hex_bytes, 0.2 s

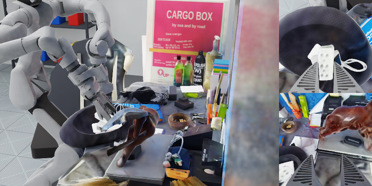R -116 630 1291, 57 82 -4, -8 0 -100, 86. L -165 740 1511, 8 100 -1, 64 -5 76, 46. Camera 836, 0 38 92, 100 0 0

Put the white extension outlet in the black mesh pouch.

80080080080080080047D800800800800800800A9D
